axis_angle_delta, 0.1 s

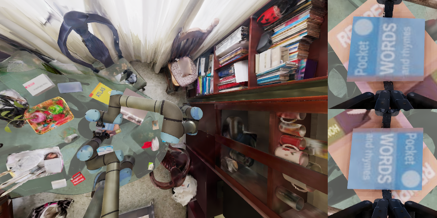R 458 248 45, -11 14 -98, 77 63 1, 0. L 372 349 42, 11 -13 -98, -77 -64 0, 0. Camera 367 -52 996, -17 -16 -97, -59 -77 23

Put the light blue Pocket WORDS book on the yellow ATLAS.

right position: -0.2 0.2 -0.2; rotation: -0.68 0.69 -0.26 0.2; gripper: 0.0
left position: 0.3 -0.2 0.0; rotation: -0.19 -0.57 0.80 0.2; gripper: 0.0
